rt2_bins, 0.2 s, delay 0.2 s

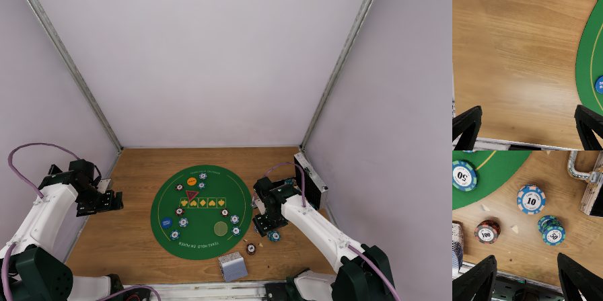R 196 -226 113, 1 -1 -100, 39 -92 1, 57. L 267 384 159, 16 3 -99, 17 -98 0, 88. Camera -64 -50 817, 69 -3 -72, -3 -100 1

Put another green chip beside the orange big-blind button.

0 128 128 128 128 128 128 89 128 128 128 128 128 128 0
